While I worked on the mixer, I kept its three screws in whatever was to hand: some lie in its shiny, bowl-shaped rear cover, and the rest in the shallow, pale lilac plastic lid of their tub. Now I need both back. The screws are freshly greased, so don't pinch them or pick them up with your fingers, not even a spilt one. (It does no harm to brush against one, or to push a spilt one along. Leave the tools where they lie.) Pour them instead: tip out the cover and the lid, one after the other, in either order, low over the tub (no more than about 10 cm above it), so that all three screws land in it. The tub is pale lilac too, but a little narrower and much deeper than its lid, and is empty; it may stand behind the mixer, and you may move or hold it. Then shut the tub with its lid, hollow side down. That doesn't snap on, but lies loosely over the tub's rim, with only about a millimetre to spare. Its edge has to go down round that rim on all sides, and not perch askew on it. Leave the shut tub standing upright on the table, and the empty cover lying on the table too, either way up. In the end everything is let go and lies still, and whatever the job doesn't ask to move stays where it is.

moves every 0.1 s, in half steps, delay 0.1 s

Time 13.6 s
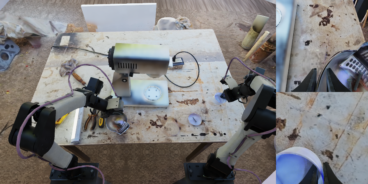C557 R610697367476591535591508542006 L475690341574567497493504400012

R421496474500496496495
R444486491502498494495
R454484495505500490495
R454490493503502490495
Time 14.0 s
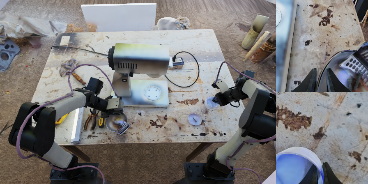C557 R598698362473591532588511546006 L475690341574567497493504400012

R437496478501502490495
R453492489502500492495
R454490491503502490495
R452492491503504490495
